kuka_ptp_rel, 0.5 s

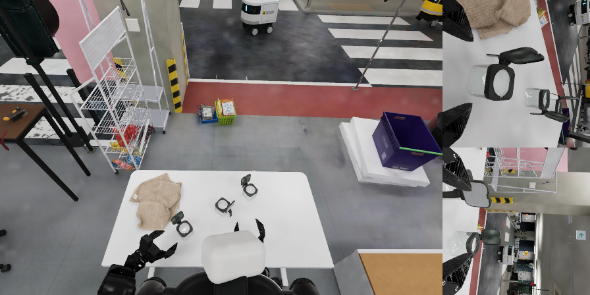R joints 32 -1 12 -113 10 -17 -1, 413 -109 158, 98 19 5, 18 -98 7, 92. L joints 43 31 21 -125 20 17 -34, 343 276 79, 70 -53 -49, -60 -80 0, 92. Camera -63 33 1251, 66 0 -75, 2 -100 2

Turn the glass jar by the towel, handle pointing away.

L: PTP_REL {A1 -0.66, A2 0.95, A3 -0.71, A4 -0.17, A5 -0.12, A6 0.91, A7 -0.25}
